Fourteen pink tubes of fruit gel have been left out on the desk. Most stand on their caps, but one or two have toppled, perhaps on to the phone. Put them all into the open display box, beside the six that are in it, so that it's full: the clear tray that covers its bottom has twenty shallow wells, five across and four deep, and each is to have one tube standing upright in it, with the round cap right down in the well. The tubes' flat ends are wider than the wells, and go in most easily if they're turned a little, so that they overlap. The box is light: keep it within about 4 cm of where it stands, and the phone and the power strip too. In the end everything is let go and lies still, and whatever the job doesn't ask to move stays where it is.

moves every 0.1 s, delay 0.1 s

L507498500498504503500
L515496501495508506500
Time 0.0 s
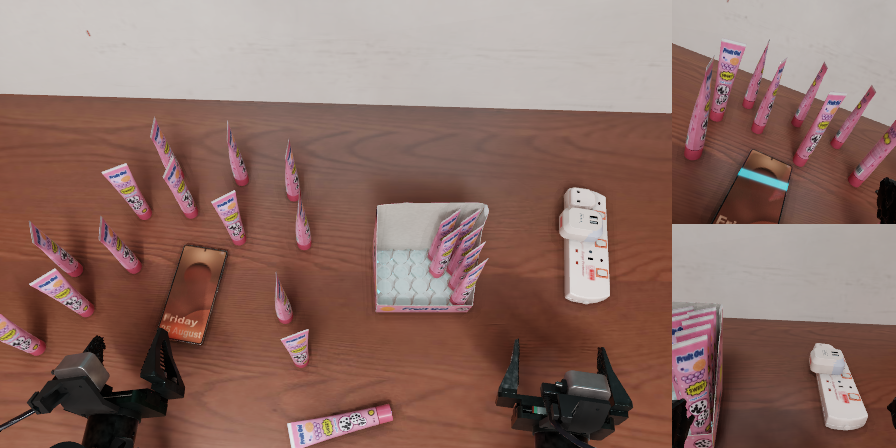C564 R572673296516506598598486485096 L437677301500512599594466504095

L522493501492513511500
L525484501493516515500
L527478502495519517500
L531479502495522517500
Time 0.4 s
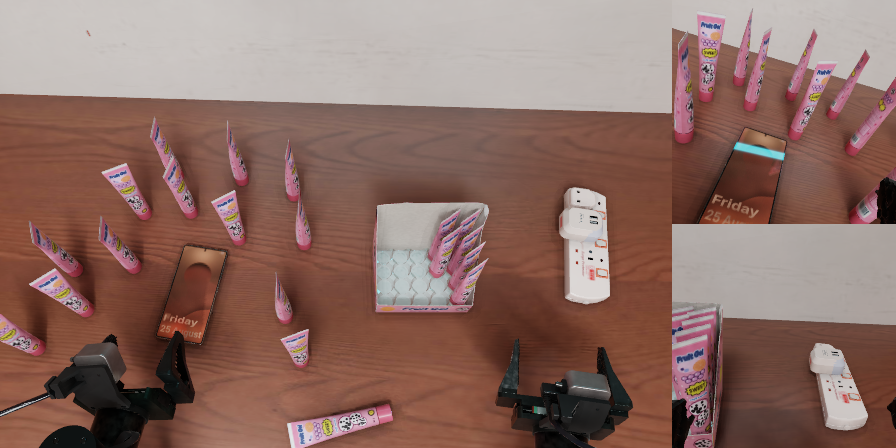C564 R572673296516506598598486485096 L442679301508524597597475498095

L533480502495523517460
L534480502496524516460
L534480502498525516460
L534481502498525515478
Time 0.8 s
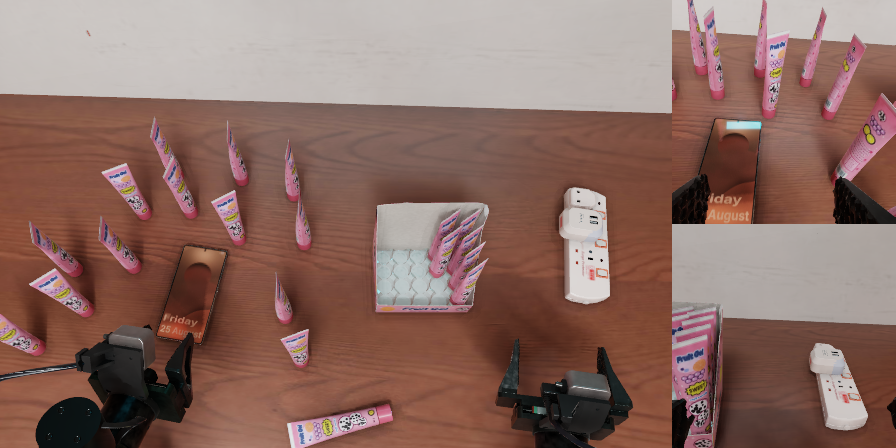C564 R572673296516506598598486485096 L451677302523536590597489479050

L535482502498526515490
L535481502499526514500
L535481502500527514500
L536482502501527513500
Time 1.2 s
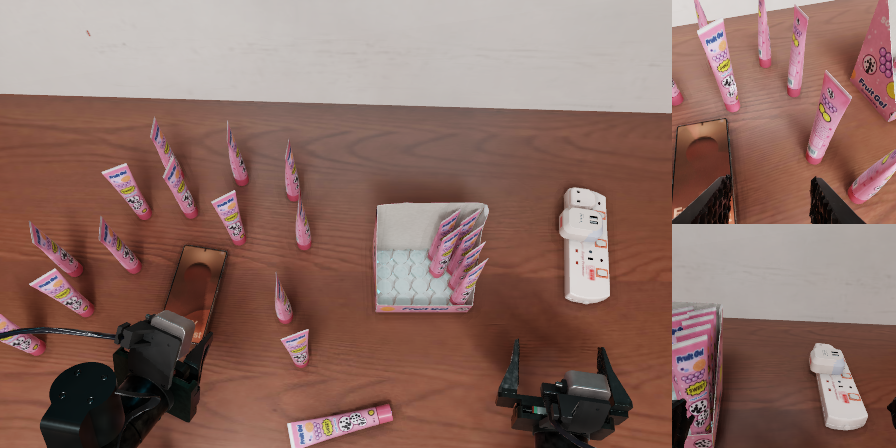C564 R572673296516506598598486485096 L460675302537548580590501457035

L536482502501528512500
L537483501501528511500
L537483501502528510500
L538484501503529509500
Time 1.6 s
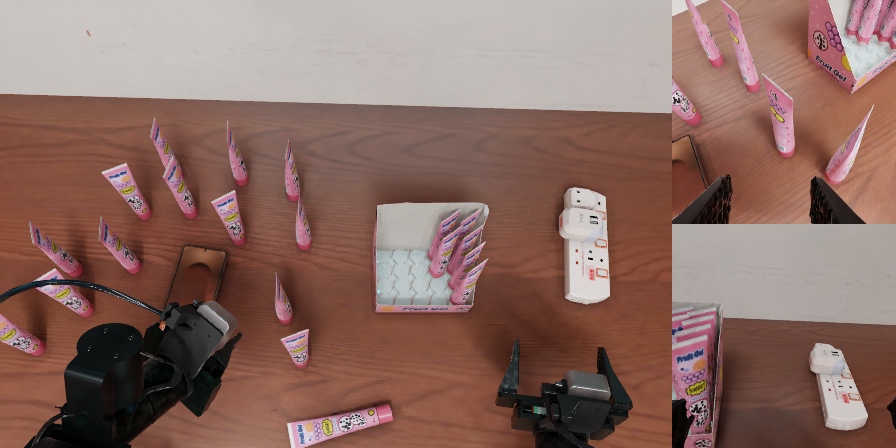C564 R572673296516506598598486485096 L470674302549558566576509436035

L537486500503529508500
L537487499503529507500
L532493500502524505500
L525499502500518503500
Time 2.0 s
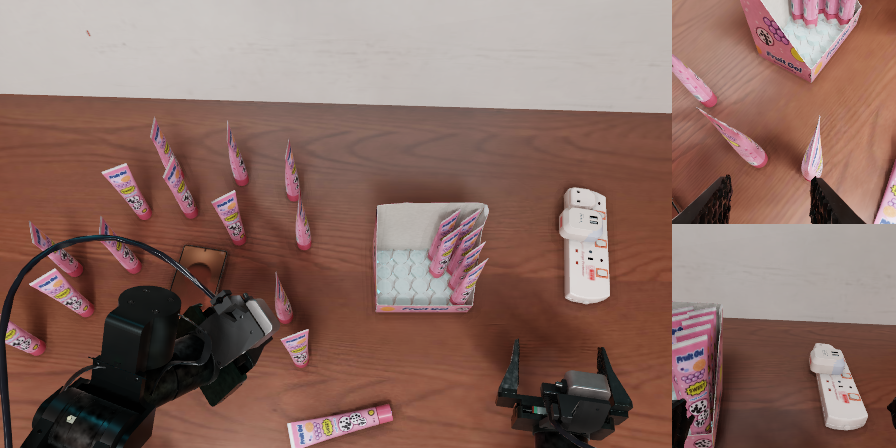C564 R572673296516506598598486485096 L480675302557565549556513418035

L519502501499513502500
L516499501499510500500
L513497501500507499500
L511496502500506499500
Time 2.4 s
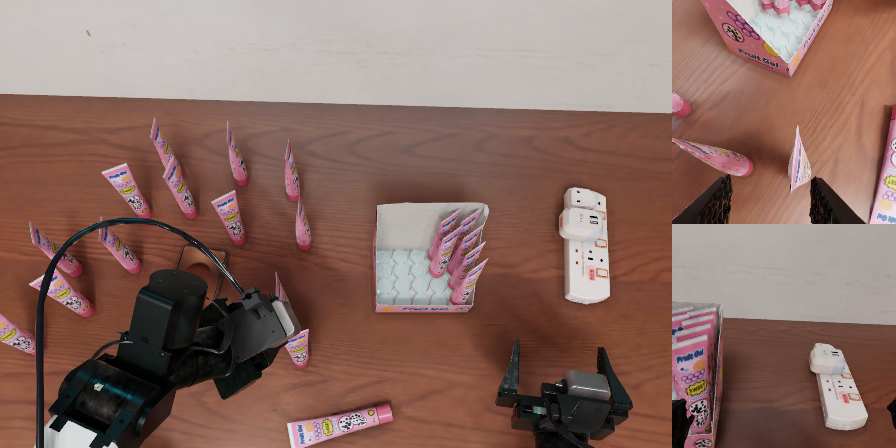C564 R572673296516506598598486485096 L484679302559570540546512412035

L510497502499505499500
L510497503499505499500
L510496503500504498500
L510495502500504498500
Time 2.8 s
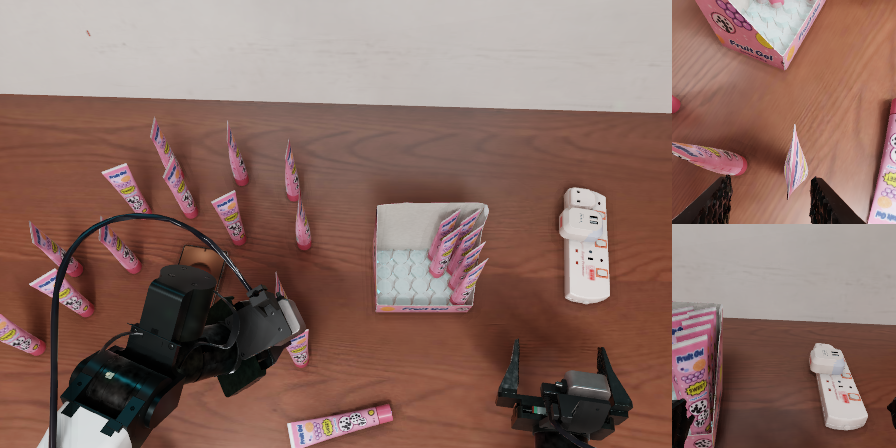C564 R572673296516506598598486485096 L485682303558572537545509411035

L510493502501504498500
L509492502501504498500
L508490503502504497500
L508489503502503497500
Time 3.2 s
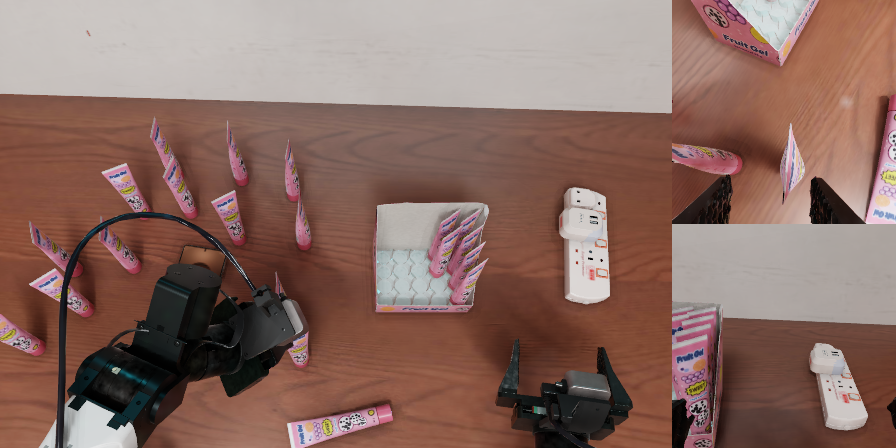C564 R572673296516506598598486485096 L486683303558573535544508411035

L508488503503503497500
L508488503503503497500
L508488503502503497500
L508488503502503497500
L508488503503503497500
L508489503502503497500
L508489502502503497500
L508489502502503497500
L508489503502503497500
L508489503502503497500
L508489503502503497500
L508489502503503497500
L508489502503503497500
L506490502502503498500
L506490502502503498500
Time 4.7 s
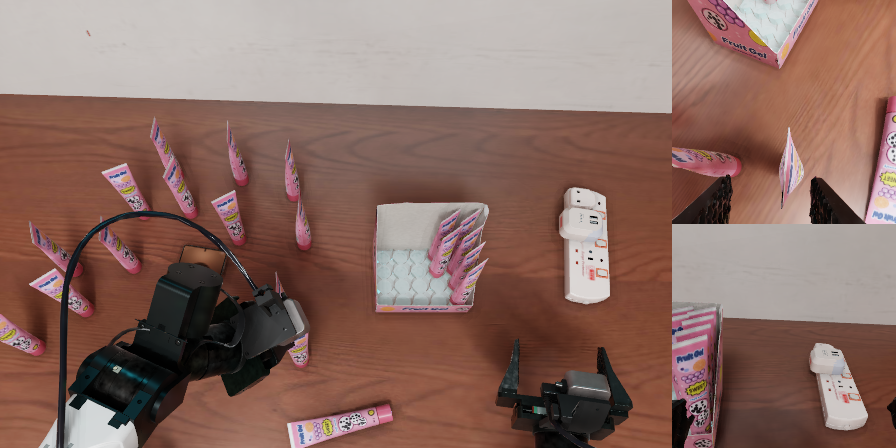C564 R572673296516506598598486485096 L486683303558573535544508410035

L506490502502503498500
L505493501502502498500
L505494501501502498500
L505494501501502498500
L505494501501502498500
L505494501501502498500
L505494501501502498500
L505494501501502498500
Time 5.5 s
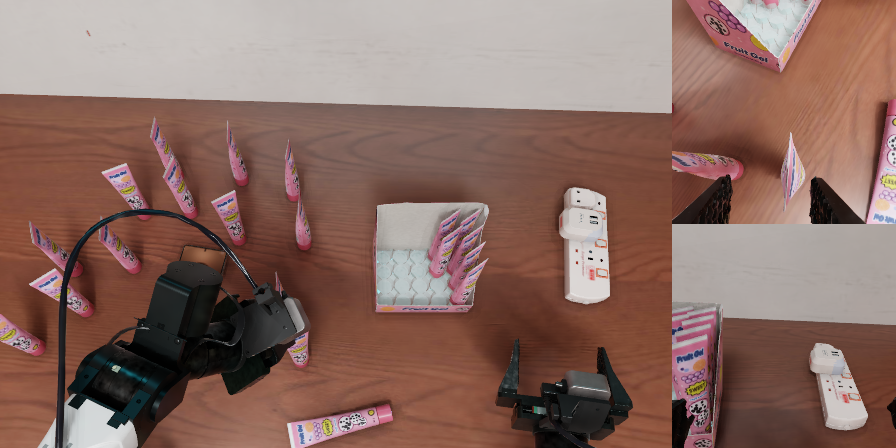C564 R572673296516506598598486485096 L486682303559573535544508410035

L504494501501502498500
L503495501
L502497500
L501498501
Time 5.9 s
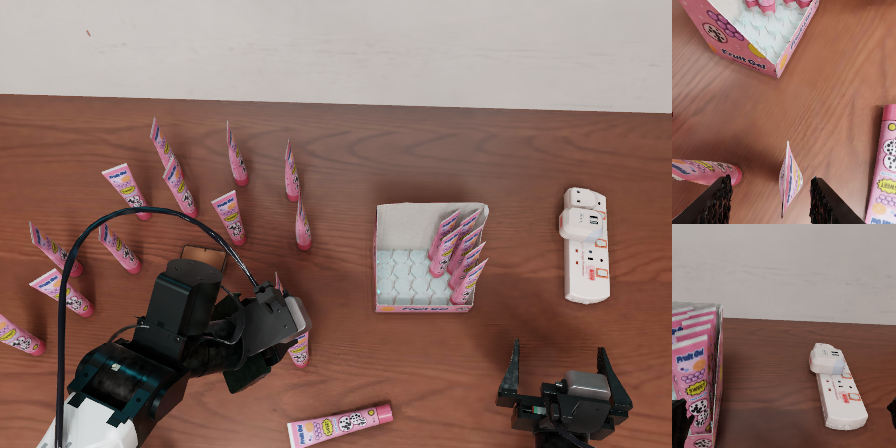C564 R572673296516506598598486485096 L487681303561571535543508410035

hold
hold
L503505500499501501500
L506511500497502502500
L506517500495502502500
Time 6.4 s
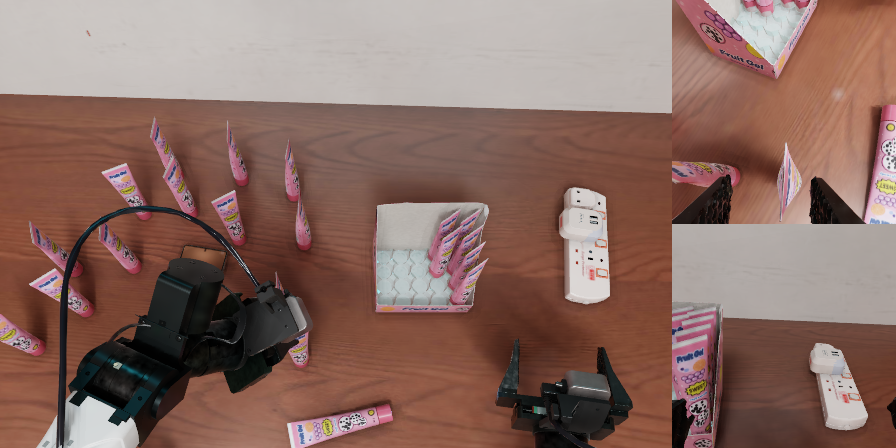C564 R572673296516506598598486485096 L488681303561572533542507409035

L505518501495502503500
L503515501496501502500
L502512500497501502500
L501506501
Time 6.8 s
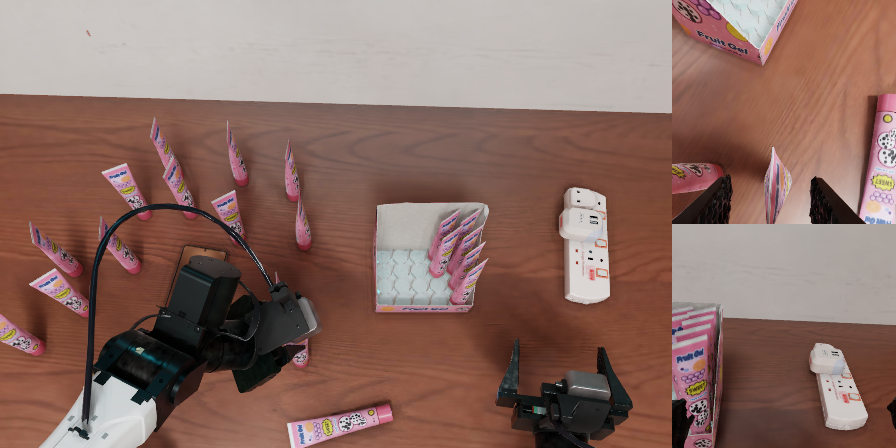C564 R572673296516506598598486485096 L489687303559576527540502408035

L501503501
hold
hold
L500500501501500500465
